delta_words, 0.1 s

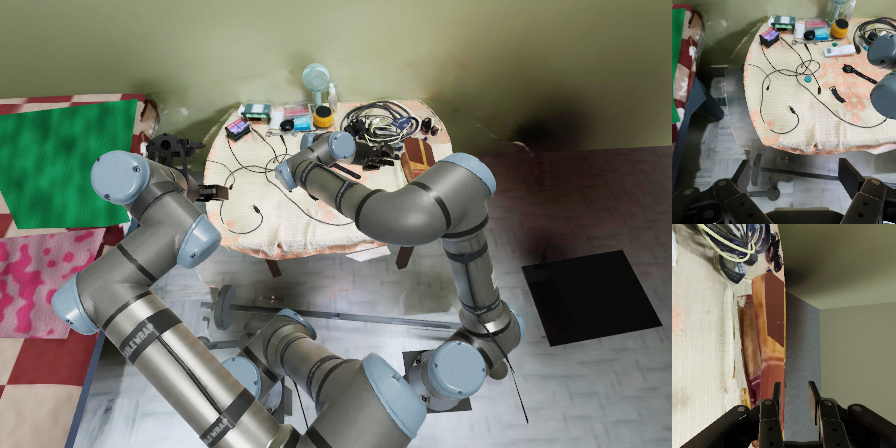R 178 933 779, 88 45 18, 45 -89 1, 31. L -313 670 456, -1 88 48, 100 0 3, 88. Camera 1077, -1 87 50, 100 1 0

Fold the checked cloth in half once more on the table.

R left 1 up 2 tipaway 0 open 1
